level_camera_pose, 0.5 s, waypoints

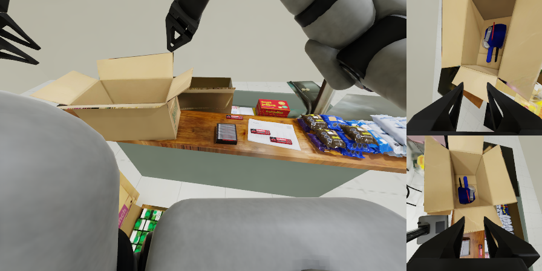R -87 78 438, -60 76 25, 11 -22 97, 38. L -458 88 394, 26 80 54, 18 51 -84, 46. Base. Camera 431, 0 72 69, 100 1 0
R478520360440576525511478597038 L386522348526580554518551416046 B500500500

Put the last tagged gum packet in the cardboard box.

R478520359440577524511478597038 L385522348526580554518551416047
